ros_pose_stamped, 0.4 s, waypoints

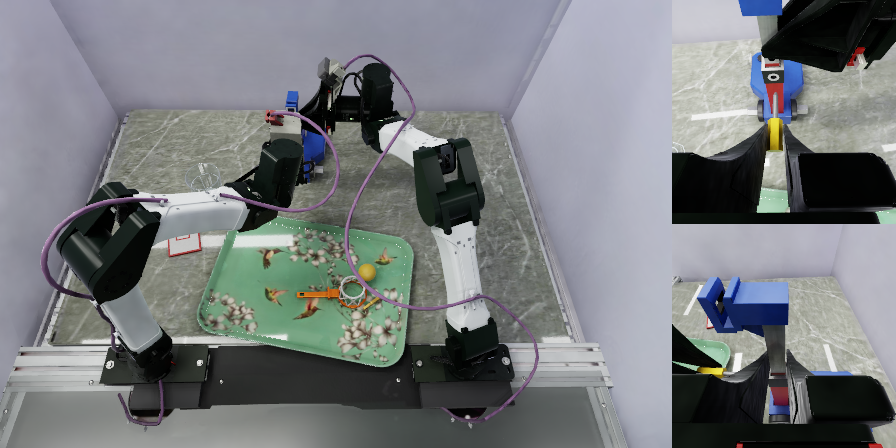R 498 36 207, 5 100 -1, 100 -5 -1, 16. L 414 43 173, 96 -9 -28, -9 -100 1, 15. Camera -197 -38 878, 53 -2 -85, -1 -100 1
right_pose: {position: {x: 0.4985, y: 0.0359, z: 0.2069}, orientation: {x: -0.516, y: -0.488, z: -0.509, w: 0.487}}
right_gripper: {position: 0.0159}
left_pose: {position: {x: 0.4141, y: 0.0432, z: 0.1733}, orientation: {x: 0.798, y: -0.032, z: 0.601, w: 0.030}}
left_gripper: {position: 0.0153}

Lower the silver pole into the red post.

right_pose: {position: {x: 0.4990, y: 0.0358, z: 0.2076}, orientation: {x: -0.520, y: -0.485, z: -0.508, w: 0.486}}
right_gripper: {position: 0.0132}
left_pose: {position: {x: 0.4190, y: 0.0427, z: 0.1732}, orientation: {x: 0.798, y: -0.029, z: 0.601, w: 0.028}}
left_gripper: {position: 0.0001}
